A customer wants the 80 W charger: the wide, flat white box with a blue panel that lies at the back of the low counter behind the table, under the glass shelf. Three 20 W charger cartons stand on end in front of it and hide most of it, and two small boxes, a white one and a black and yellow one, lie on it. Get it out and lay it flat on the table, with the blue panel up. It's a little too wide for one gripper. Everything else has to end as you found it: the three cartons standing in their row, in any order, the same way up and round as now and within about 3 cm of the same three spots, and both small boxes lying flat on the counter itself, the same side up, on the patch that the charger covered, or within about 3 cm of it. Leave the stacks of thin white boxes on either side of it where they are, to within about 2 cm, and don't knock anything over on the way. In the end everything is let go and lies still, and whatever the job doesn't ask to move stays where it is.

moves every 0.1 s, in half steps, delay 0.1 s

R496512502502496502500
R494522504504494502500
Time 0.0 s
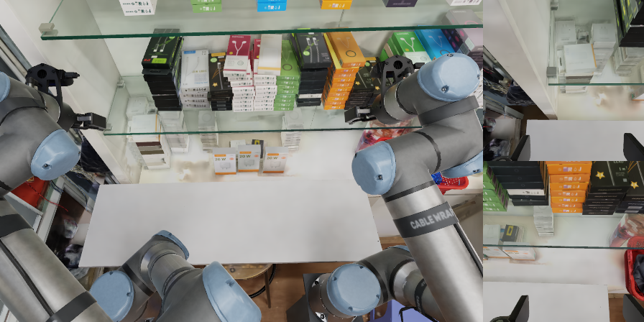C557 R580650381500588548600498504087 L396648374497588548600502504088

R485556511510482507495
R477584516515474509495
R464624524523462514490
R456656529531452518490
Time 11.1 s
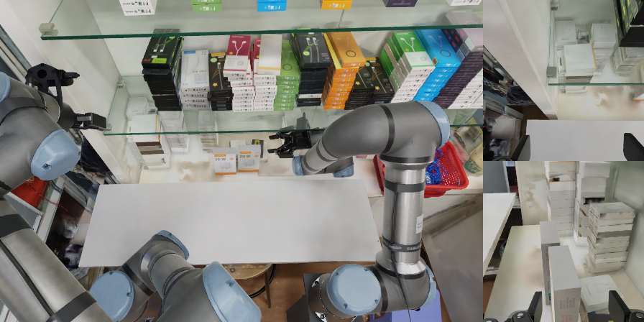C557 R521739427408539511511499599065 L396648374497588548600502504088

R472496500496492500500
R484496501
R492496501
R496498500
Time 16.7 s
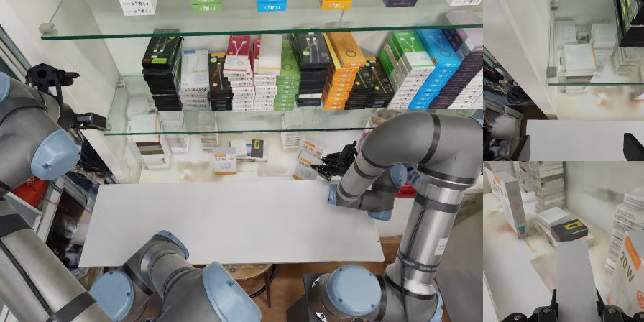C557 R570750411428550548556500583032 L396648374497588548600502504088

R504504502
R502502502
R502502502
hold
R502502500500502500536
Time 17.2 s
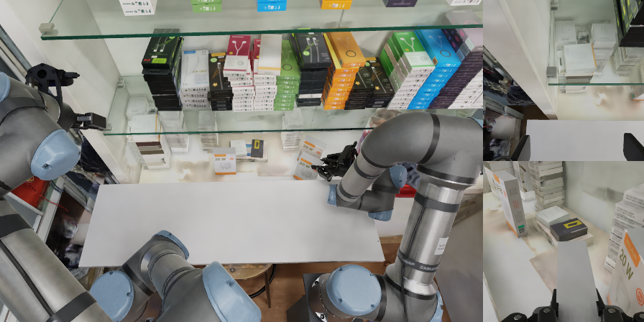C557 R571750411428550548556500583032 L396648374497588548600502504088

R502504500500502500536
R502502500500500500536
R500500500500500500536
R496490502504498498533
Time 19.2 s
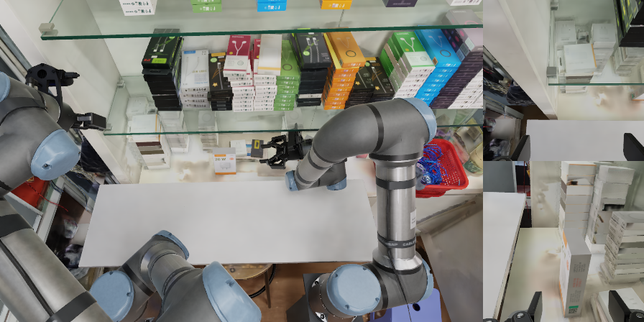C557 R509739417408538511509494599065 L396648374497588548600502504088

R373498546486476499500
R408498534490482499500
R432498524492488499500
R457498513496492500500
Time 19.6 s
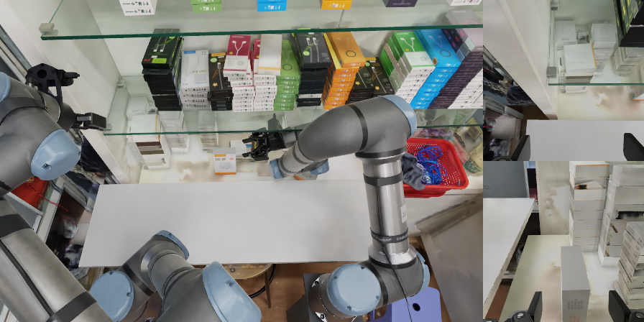C557 R495739423408539500500499600065 L396648374497588548600502504088

R474500506
R486500503
R492500501
R494500500
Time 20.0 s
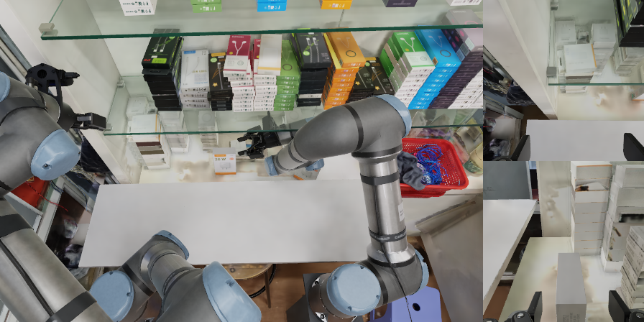C557 R493738424408539499498500600065 L396648374497588548600502504088

hold
hold
hold
hold
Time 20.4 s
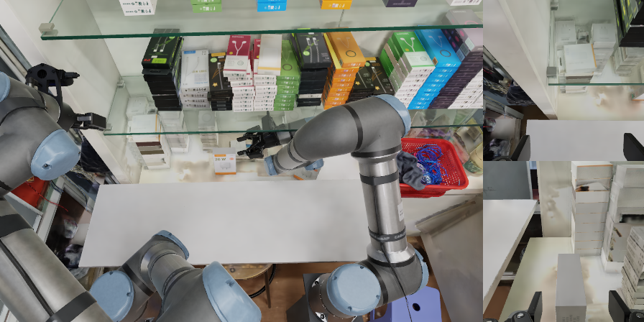C557 R492739424408539498498500600065 L396648374497588548600502504088

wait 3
R496508498500500496500
R488514497501500492500
R472536496499500486500
R456552495499500480500
R448560495499500480500
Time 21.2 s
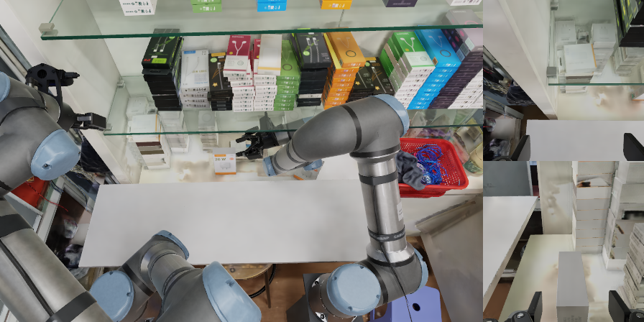C557 R489742423410543498498500600065 L396648374497588548600502504088

R446564494501502482500
R456554497501502486500
R466542500501502490500
R478526501500500494460
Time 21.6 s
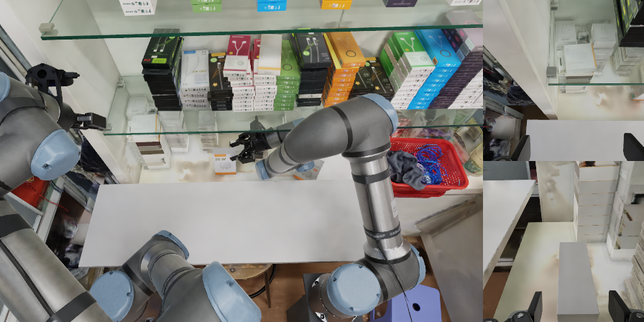C557 R484748423413548498498500600065 L396648374497588548600502504088

R488514501500500496460
R494506502500500498460
hold
R498500502500500500460
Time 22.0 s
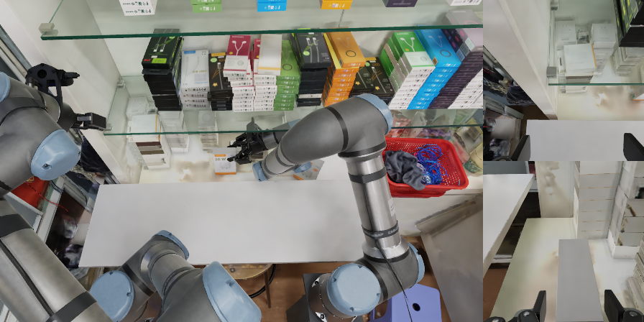C557 R482750423413550498498500600039 L396648374497588548600502504088

R500498502500500500460
R500488500500500500467
R500478500500500500468
R500470500500500500468
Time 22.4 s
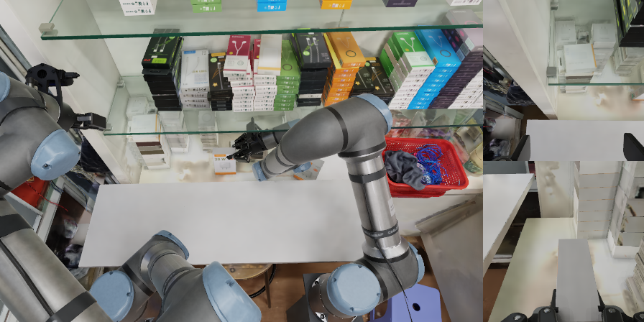C557 R482749423413550498498500600032 L396648374497588548600502504088

R500466500
R500474500
R500482498
R500488498
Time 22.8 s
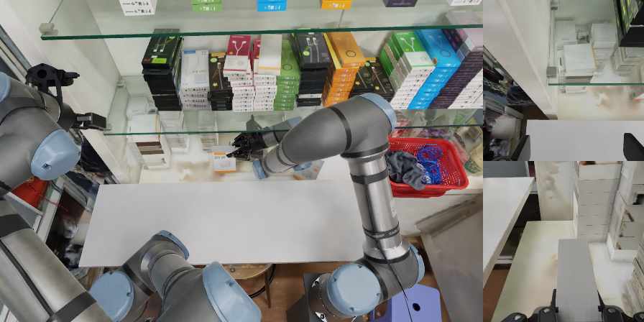C557 R482746423413550498498500600032 L396648374497588548600502504088

R500492498
R500494498
R502496500
hold
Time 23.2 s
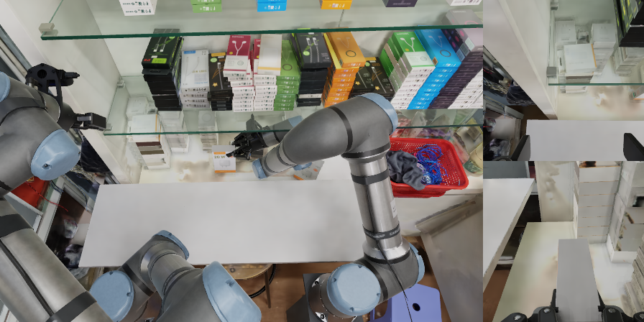C557 R482745423413550498498500600032 L396648374497588548600502504088

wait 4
R488500499
R476500500500498500490
R438500500500492500490
R404500502500488500490
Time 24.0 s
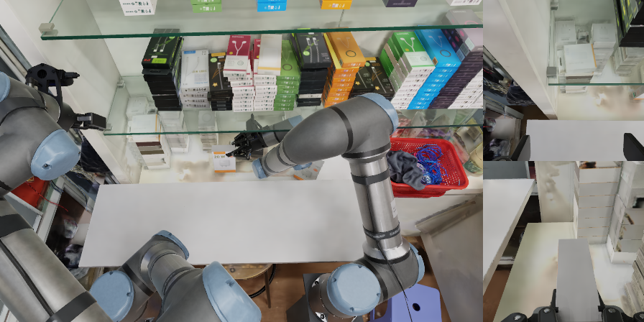C557 R481745423413550498498500600032 L396648374497588548600502504088

R362502503500482500490
R329502503500478500490
R323502504500478500490
R325500502500478500490
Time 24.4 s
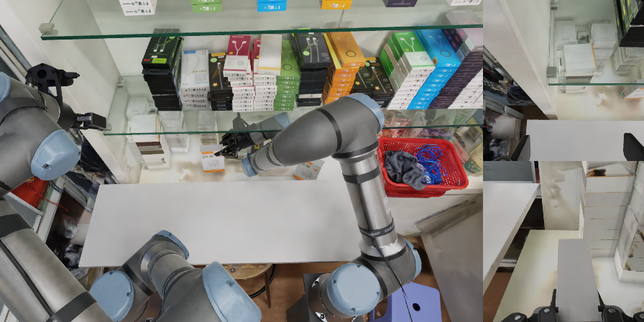C557 R464744424414550491490500600032 L396648374497588548600502504088

R356502502500482498490
R382502500500486498490
R418516501500492498490
R444528498
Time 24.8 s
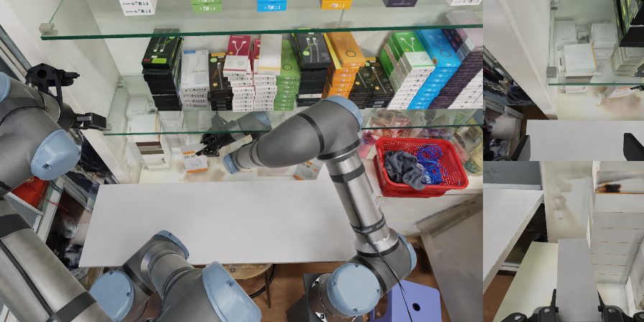C557 R447744424415550485483500599032 L396648374497588548600502504088

R464532500
R478532499
R486524499
R492516499
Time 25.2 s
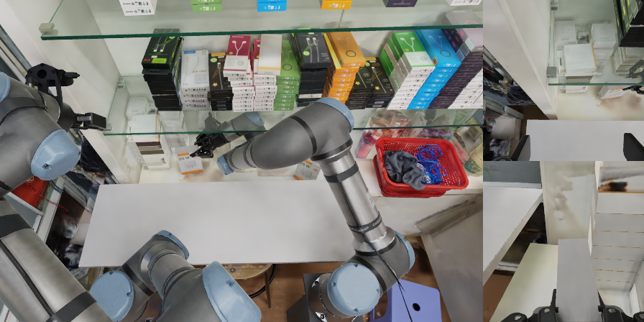C557 R444748424415550485482500598032 L396648374497588548600502504088

R494510500
R496506500
R496504500
R498504500
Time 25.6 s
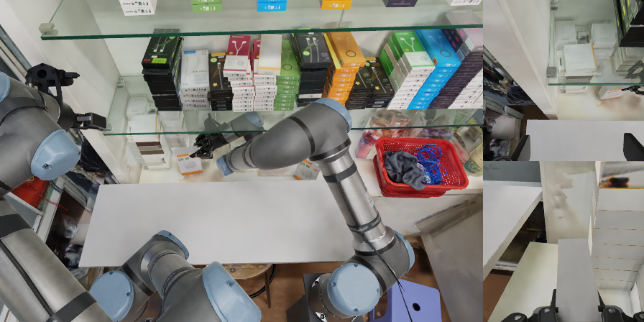C557 R443749424415550485482500598032 L396648374497588548600502504088

R498504500
hold
hold
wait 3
R500500500500498500536 L506510502502502502500
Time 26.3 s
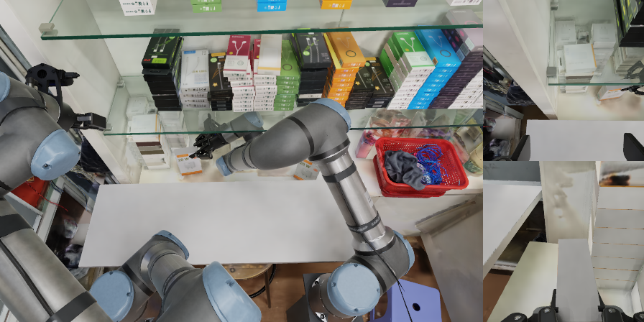C557 R443749424415550485482500598032 L396648374497588548600502504088

R500502500500498500536 L512518507502506504500
R500500500500498500536 L531546516505514510489
R500498500500500500536 L546572525507522516489
R510504503502502498535 L570608537512532525476
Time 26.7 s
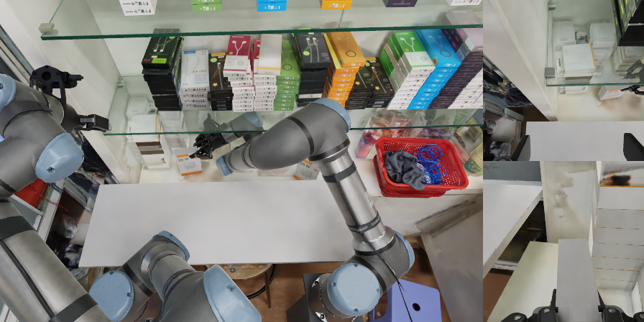C557 R443749424415550484481500598054 L399653376496587550600505499082

R520510503502502496521 L587634546516540531476
R550524507511506491500 L601656551518548535473
R577536511515510487500 L611668556519552539474
R616552510526514478487 L616676558519554539473
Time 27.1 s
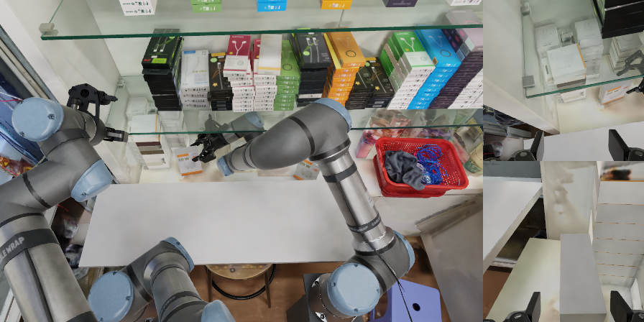C557 R448752424416553487483497599068 L410670383494582557596520482057

R648564506534518472487 L620680558519554541474
R674572500540520467473 L622680560519554541475
R691576493543522463473 L624680560519554541476
R703568492545526461464 L624680560517554539477
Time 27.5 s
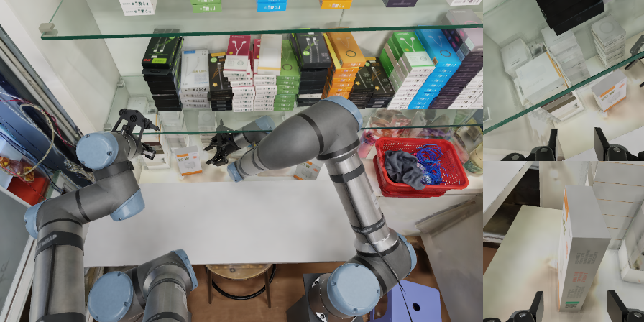C557 R464759425422563500489486598055 L422689390494577564587536465037

R709560492547528459472 L624678562517554539478
R715542498547534459465 L624678564515554539473
R718526505547536459473 L624676568513554541475
R717512519543540457464 L625674573509554541484
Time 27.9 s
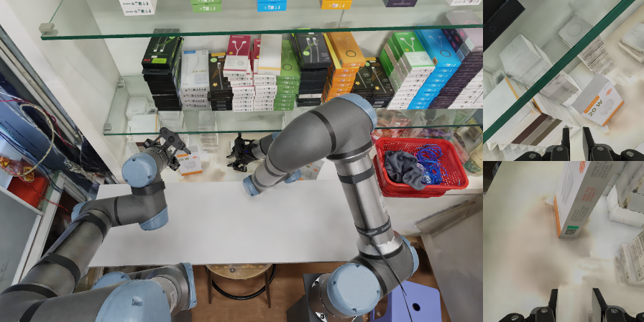C557 R489767424435573522497468595027 L437710398497571570570552450015

R714502530541542455473 L625674579507554541486
R701502552535540450478 L624672587501554540500
R690504571532540446486 L622668596499552540500
R665512585524536445492 L619666606493552540500
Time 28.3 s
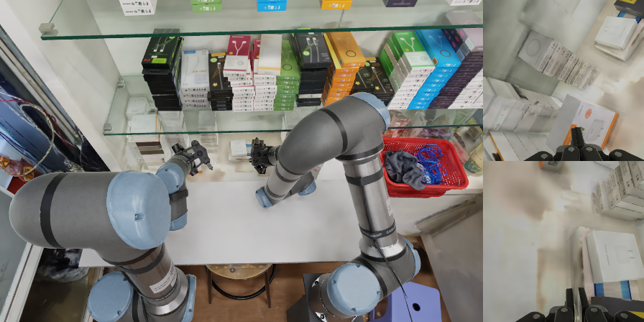C557 R513768429456578544504453588000 L452731409501570572547563438000

R642516596518532447500 L615664614491552538500
R612518590513526453500 L606662623488552533500
R589516584509520460500 L600660629484552531500
R564514562506516470500 L582648628482550525500
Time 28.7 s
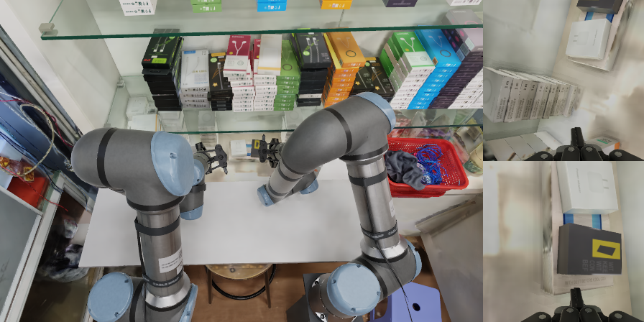C557 R529770440479582554504446584000 L465750423505573568523566428000

R545512547503512478500 L568636625479546519500
R528508530503508486500 L551612610481540513500
R517504517501504492500 L538592595483532509500
R511502509 L525568570488524505500
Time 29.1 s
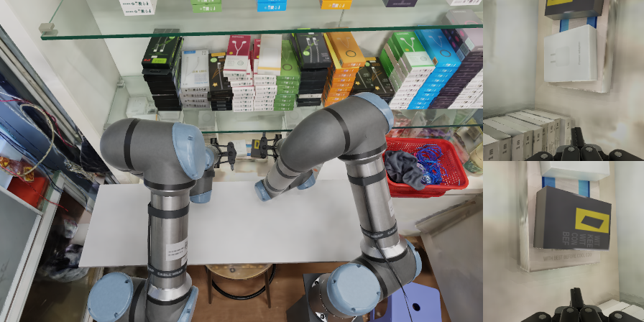C557 R534771445489582556503444583000 L473767439512579560502560420000

R506500504 L517550551490518503500
R506500502 L510532533494510502500
L505520518496506502500
L501512510
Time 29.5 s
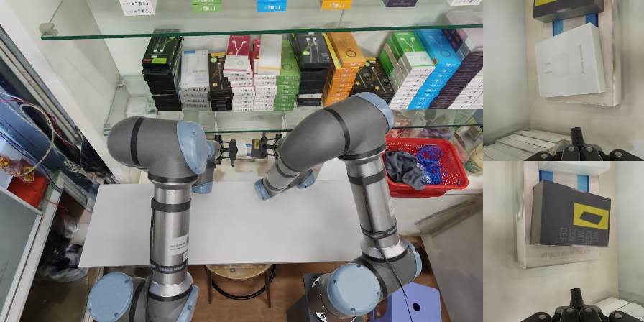C557 R535772445489583555503445583000 L475771443514581557497558418000

L500506504
L500504502
hold
hold
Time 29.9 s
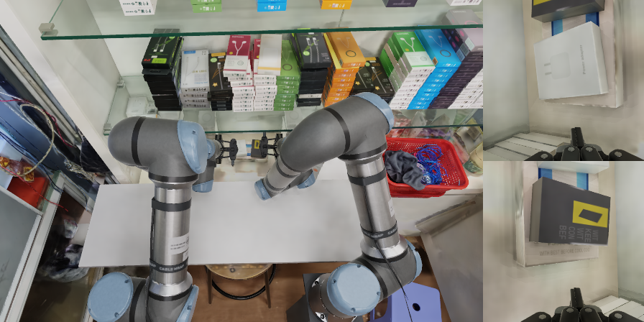C557 R535772445490583555503444583000 L475772444514582556497557418000

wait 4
R496508504498500500500 L500510502496500500500
R493518508494500500500 L500520506494500500500
R487536515488498499500 L499540510488498499500
R481554521484498501500 L501558514484498499500
R479554521482496501500 L503560514484496501500
R477552518484496501500 L507556515484496501500
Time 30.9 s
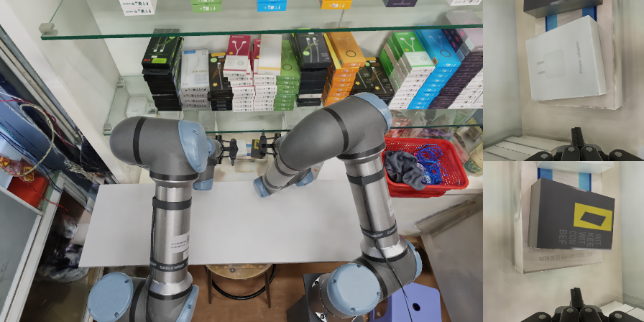C557 R533776447489585552503448586000 L475777445514584552497553415000

R475538512488498501500 L513542511488498501500
R475528508492498499500 L520528507492498499500
R480518505 L520518503
R482512503 L518510501
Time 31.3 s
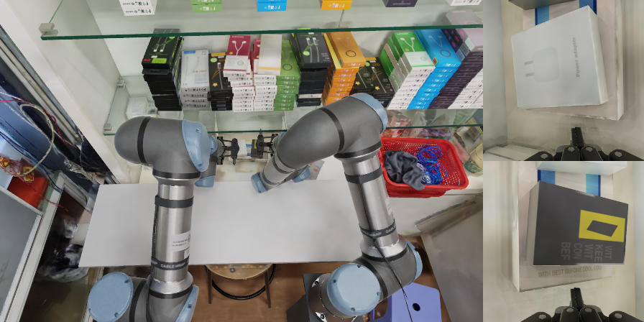C557 R531780449489587548502452588000 L476782446513587548498549413000

R486508501 L512506499
R492506499 L508502499
R494504500 L504500498
R496504498
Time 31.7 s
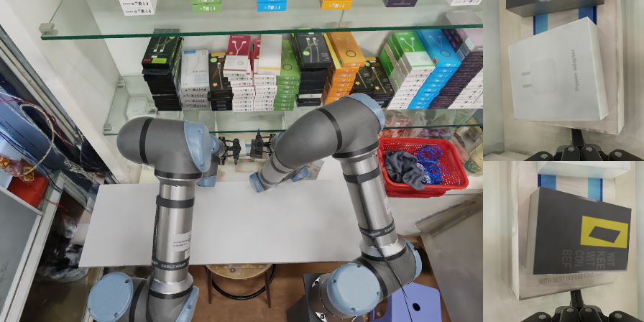C557 R529780449489587547502453588000 L478782446514587548498548412000

R498504498
hold
hold
hold
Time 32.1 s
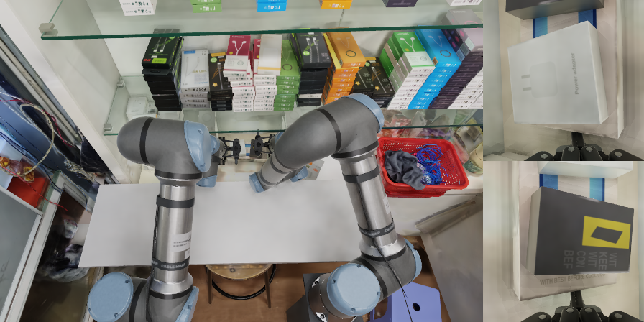C557 R529781449489588547501453588000 L478782446514587548498548412000

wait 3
R500498502 L502500500
R500498502
R500498502
R500500502
R498500500
R500500500
hold
hold
R490500499 L506500502
R490500499 L508500501
R490500499 L506500500
R490500499 L506502500
R492500499 L504502498
R492500499 L504502498
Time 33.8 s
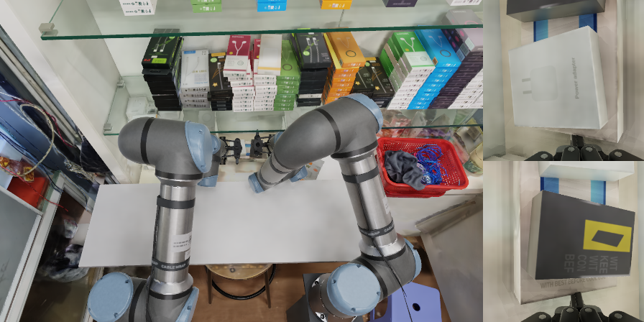C557 R528781449489588547502453588000 L479782447513587548499548413000

R492500499 L504502498
R494500500 L504502498
R494500500 L504502498
R494500500 L504502498
R494500498 L504502498
R494500498 L504502498
R494500498 L504502498
R494500498 L504502498
R494500498 L504502498
R494500498 L504502498
R494500500 L504502498
R494500498 L504502498
R494500498 L504502498
R494500498 L504502498
R494500498 L504502498
R494500498 L504502498
R494500500 L504502496
R491492491 L505494490
R489484485 L505486484
R488480473 L504480472
R488474467 L502474466
R487474461 L503474460
R487474457 L503474458
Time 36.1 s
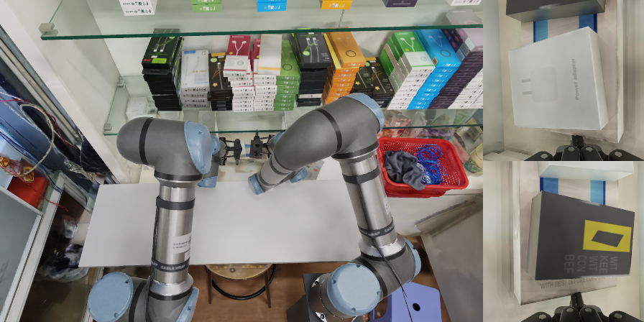C557 R528779446489588547502453588000 L478780443513587547499548412000

R487474457 L501474456
R486478463 L502478464
R486478463 L502478464
R487480461 L501480462
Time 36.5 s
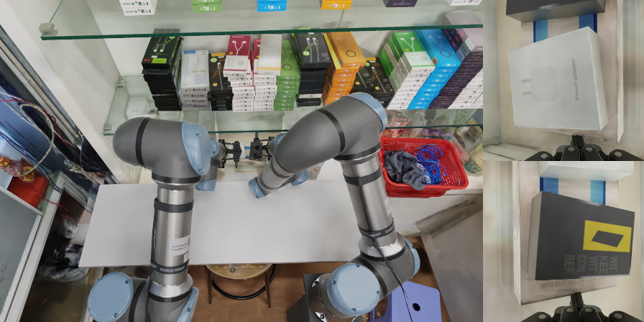C557 R527776442489588547502453588000 L478778439513587547499548412000

R487480459 L501480460
R487480455 L501480456
R485478455 L501478454
R485478453 L499478454
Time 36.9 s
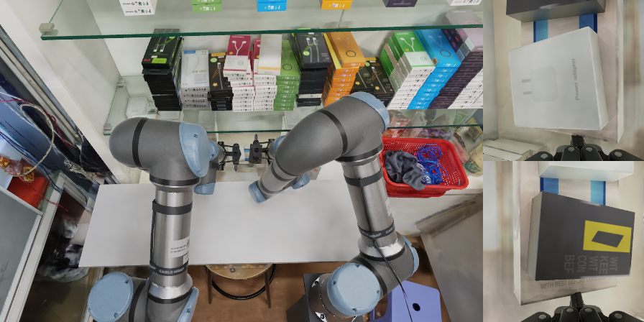C557 R527774436489588547502453588000 L477775433513587547499548412000

R487480459 L501480458
R482450441 L496450440
R477418422 L491418421
R472382412 L486382411
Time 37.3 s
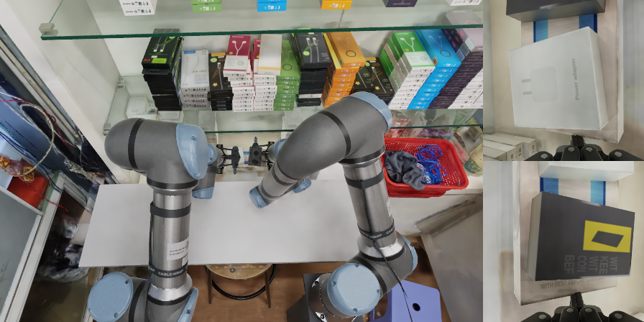C557 R526770431490588547502453588000 L476772428513587548499548412000

R470356406 L482358407
R475382428 L487384429
R473386418 L485386419
R474390406 L484392407
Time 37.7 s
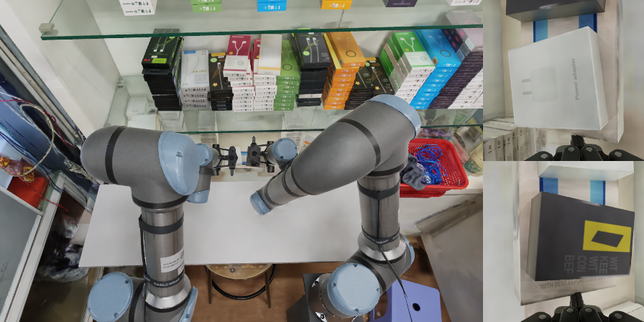C557 R523755421490588547502453588000 L474757418512587548499548412000

R476412412 L486414411
R479434418 L489434419
R482456433 L493456431
R486470441 L494470441
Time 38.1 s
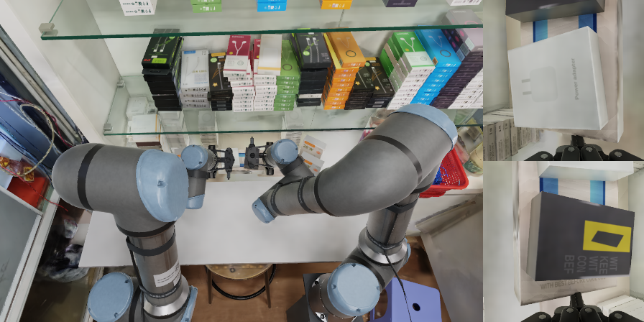C557 R521745411489588547502453588000 L472747408513587548499548412000

R488478447 L495478448
R489482449 L495482450
R489482449 L495484450
R489484455 L497486454
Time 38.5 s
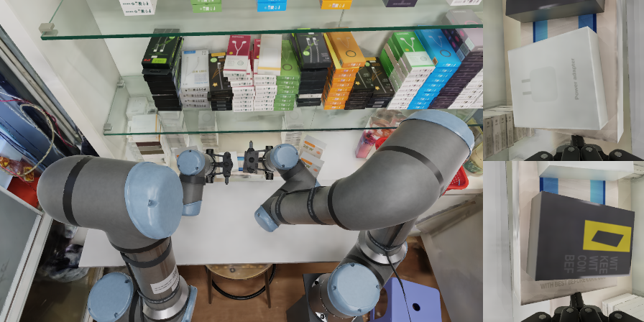C557 R520743405489588547502453588000 L471744402513587548499548412000

R489488453 L497490454
R489492453 L497494454
R489494451 L497496452
R489496451 L497496452
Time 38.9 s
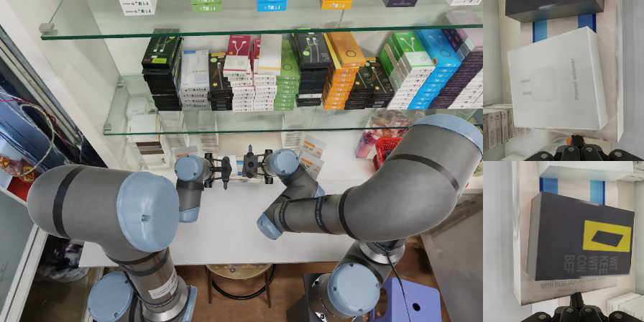C557 R519741399489588547502453588000 L470743396513587548499548412000

R489498449 L497498450
R489498449 L497498450
R489498449 L497498450
R489498449 L497498450
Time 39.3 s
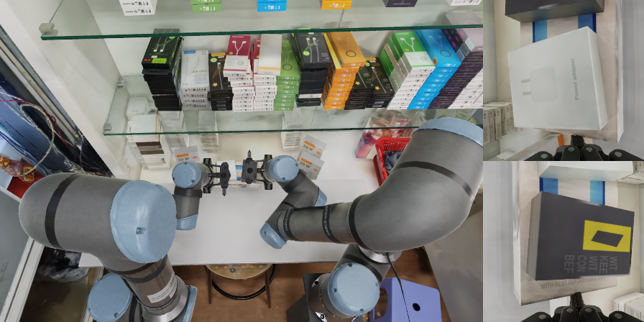C557 R518741393489588547502453588000 L469743391513587548499548412000

R489500451 L499500450
R489504451 L499502450
R489506451 L499504452
R491506453 L499506454
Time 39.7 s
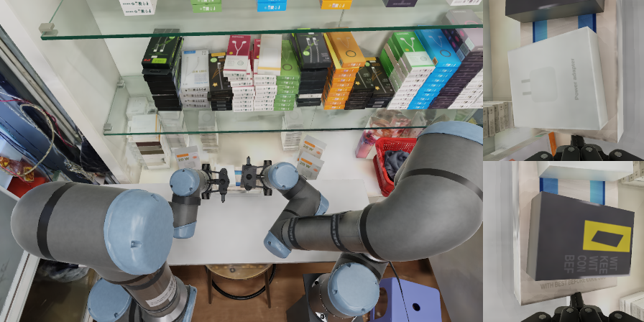C557 R518742388489588547502453588000 L468743385513587548499548412000

R491506455 L499506456
R491506459 L499506460
R490504463 L501506462
R492504465 L500504466
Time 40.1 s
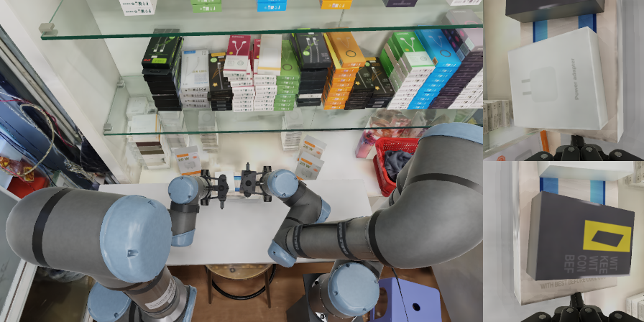C557 R517742382489588547502453588000 L468744380513587548499548412000

R494502474 L502504472
R493506478 L501506478
R495508482 L501510482
R495512484 L501512484
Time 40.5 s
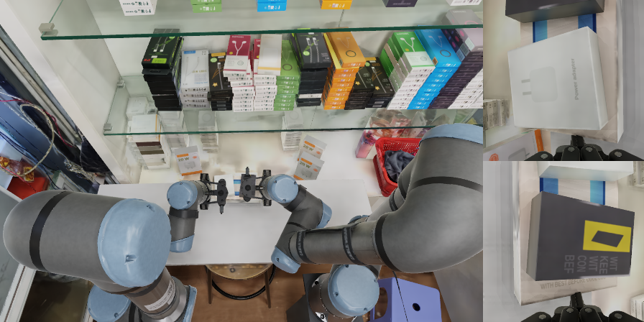C557 R517743379489588547501453588000 L467745377513587548499548412000

R495512486 L503514486
R495512488 L503514486
R495512488 L503514488
R495510490 L503512488
